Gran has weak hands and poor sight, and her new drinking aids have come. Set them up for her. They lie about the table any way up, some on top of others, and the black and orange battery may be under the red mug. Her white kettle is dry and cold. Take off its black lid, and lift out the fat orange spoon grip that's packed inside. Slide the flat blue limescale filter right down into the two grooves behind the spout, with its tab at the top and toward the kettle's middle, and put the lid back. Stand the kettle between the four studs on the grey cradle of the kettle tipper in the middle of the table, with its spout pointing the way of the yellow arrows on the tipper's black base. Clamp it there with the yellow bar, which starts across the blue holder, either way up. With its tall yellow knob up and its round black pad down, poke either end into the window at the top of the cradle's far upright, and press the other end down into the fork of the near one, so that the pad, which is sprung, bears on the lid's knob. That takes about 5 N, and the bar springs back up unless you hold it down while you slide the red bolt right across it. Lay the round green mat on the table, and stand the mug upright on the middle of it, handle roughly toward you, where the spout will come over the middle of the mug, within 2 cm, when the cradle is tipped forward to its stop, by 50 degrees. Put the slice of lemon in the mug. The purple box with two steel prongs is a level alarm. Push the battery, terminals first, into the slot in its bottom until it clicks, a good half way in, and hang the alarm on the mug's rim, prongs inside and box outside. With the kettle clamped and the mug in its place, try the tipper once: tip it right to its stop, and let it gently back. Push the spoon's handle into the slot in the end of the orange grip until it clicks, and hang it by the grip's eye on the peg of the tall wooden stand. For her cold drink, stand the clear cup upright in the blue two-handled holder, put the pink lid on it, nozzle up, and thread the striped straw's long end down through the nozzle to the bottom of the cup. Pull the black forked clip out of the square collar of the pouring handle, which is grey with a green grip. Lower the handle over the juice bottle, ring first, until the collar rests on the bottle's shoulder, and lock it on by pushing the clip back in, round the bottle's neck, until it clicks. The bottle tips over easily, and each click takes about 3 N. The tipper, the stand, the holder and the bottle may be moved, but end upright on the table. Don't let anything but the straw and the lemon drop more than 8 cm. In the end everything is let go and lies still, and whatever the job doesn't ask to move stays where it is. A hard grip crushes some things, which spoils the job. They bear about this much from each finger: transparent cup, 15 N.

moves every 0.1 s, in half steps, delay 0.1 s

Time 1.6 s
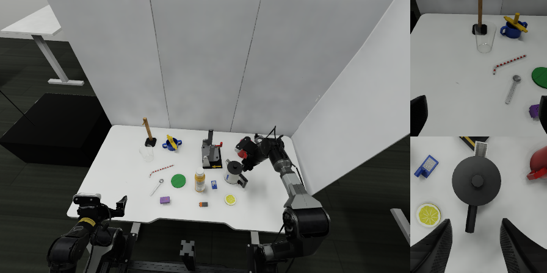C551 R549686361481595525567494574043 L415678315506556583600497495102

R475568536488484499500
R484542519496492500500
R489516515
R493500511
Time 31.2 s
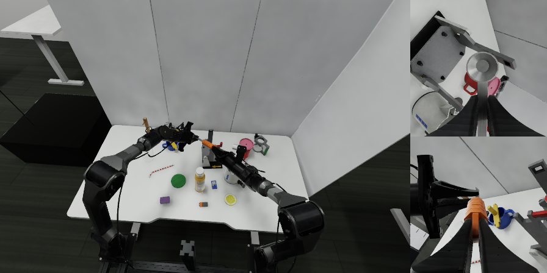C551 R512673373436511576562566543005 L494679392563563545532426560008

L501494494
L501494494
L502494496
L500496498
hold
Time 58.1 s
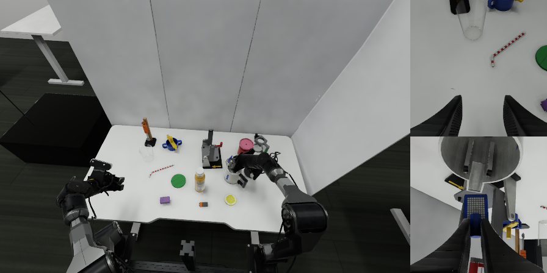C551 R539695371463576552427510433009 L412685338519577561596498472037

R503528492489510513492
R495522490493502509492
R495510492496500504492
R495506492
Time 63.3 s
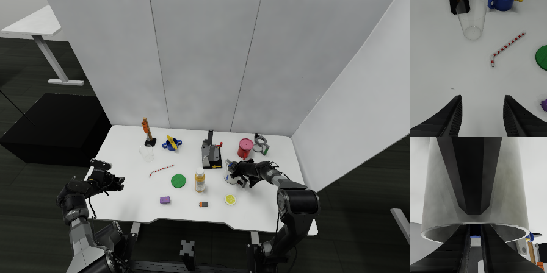C551 R540714371461577550421500438009 L412685338519577561596498472037

R502502500500500500511
R502502500500500500507
R500494502
R498492502
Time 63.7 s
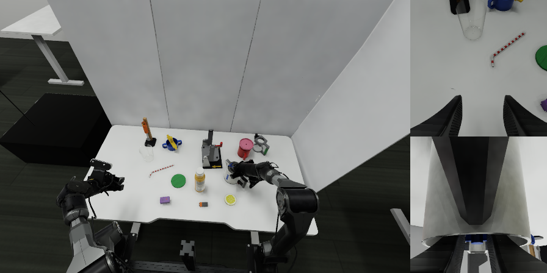C551 R540715371462578550421500439019 L412685338519577561596498472037

R498492502
R498494502
R498494502
R498494502
R498494502
R498494502
R498494502
R498496502
R498496502
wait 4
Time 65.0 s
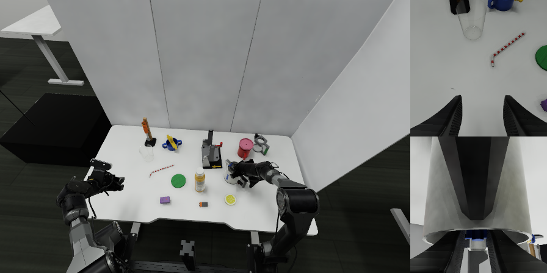C551 R540714371461577550421500439019 L412685338519577561596498472037

hold
R511482485
R522462474
R535446461505486488500
R546442450508470477500
R543464462517446460523
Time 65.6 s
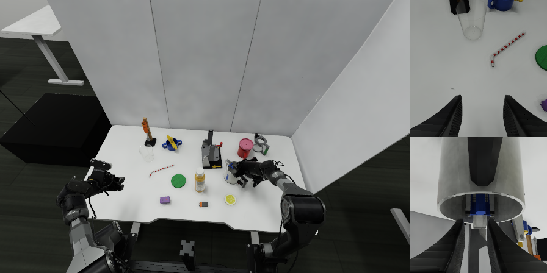C551 R543706368461576552423504436019 L412685338519577561596498472037

R534486481522430450523
R528502500527420443511
R525506508529416441500
R525514512529414443500
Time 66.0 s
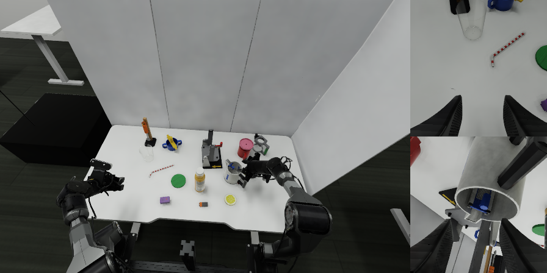C551 R548701365462580547457530415041 L412685338519577561596498472037

R527520512527412443500
R527522512527410443500
R527522512525410444500
R529522512525410446500
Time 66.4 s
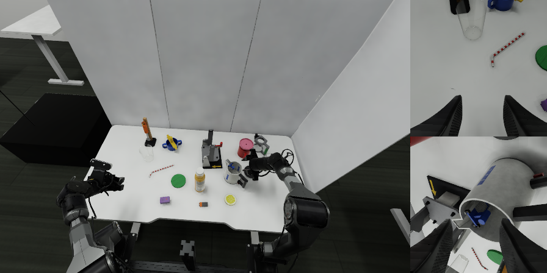C551 R552703367464583543513550414042 L412685338519577561596498472037

R533522511524408448500
R535524511522408448500
R535524511522406448500
R537524509520406450500
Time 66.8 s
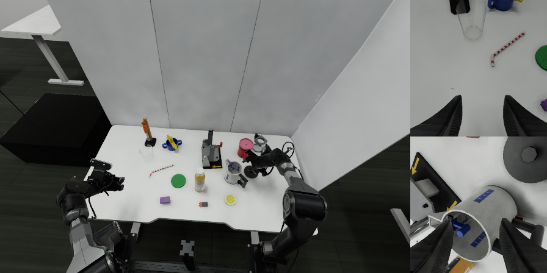C551 R557705369468587538566549443042 L412685338519577561596498472037

R537524509518404450500
R539524507516404452500
R541524507514404453500
R545526504512402453500
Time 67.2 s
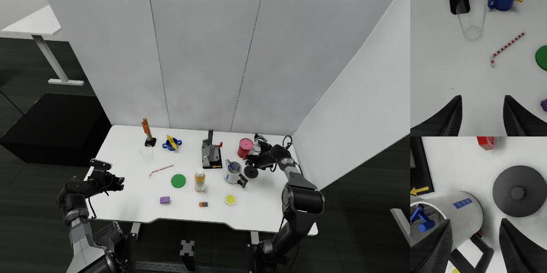C551 R563707371472591531595531492042 L412685338519577561596498472037

R547528504510402455500
R545534506508404457500
R543540508507408461500
R527558510504434472500
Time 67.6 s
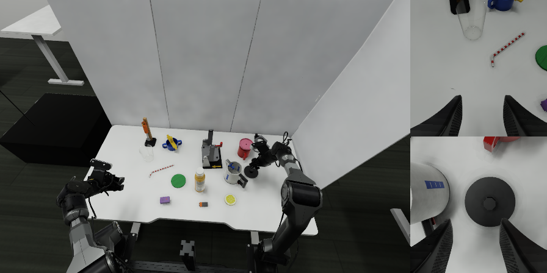C551 R570710372480595524589508545042 L412685338519577561596498472037

R513574513500460482500
R505558510499482492500
R505536508502492496500
R500520504
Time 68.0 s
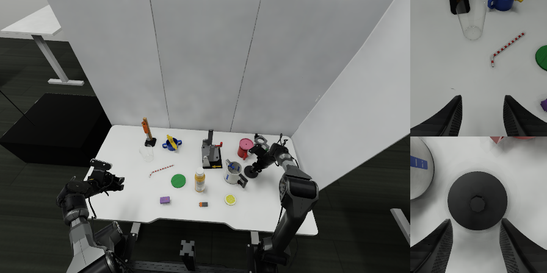C551 R572718373483596520577501564042 L412685338519577561596498472037

R500514502
R500514500
R500514500
R500512500
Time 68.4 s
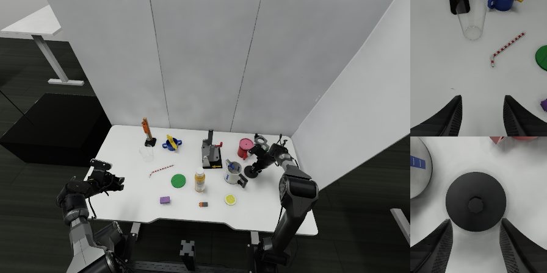C551 R573719374483596521576500565042 L412685338519577561596498472037

R500508500
R498504500
hold
hold
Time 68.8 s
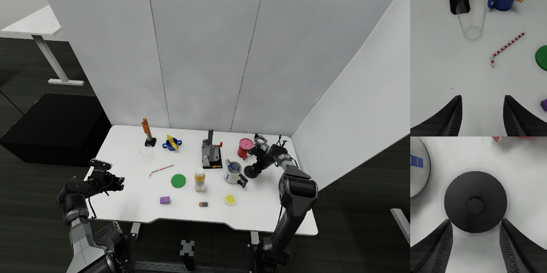C551 R573720374483596520576499565042 L412685338519577561596498472037

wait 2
R496522504
R493542509
R491556513
R489556513
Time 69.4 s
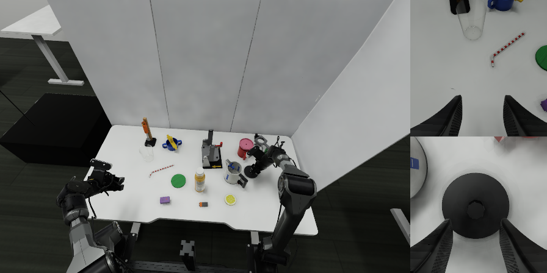C551 R572725374484597520576499566042 L412685338519577561596498472037

R491542513
R491530511
R495514506
R496506504
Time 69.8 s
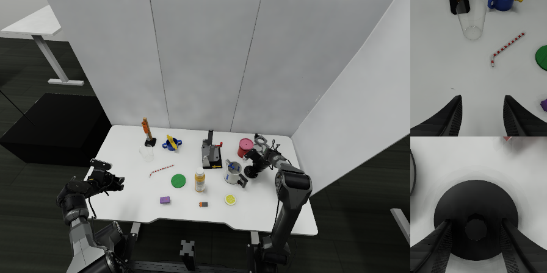C551 R571732376484597520575499566042 L412685338519577561596498472037

hold
hold
hold
hold
R498498502500502500464
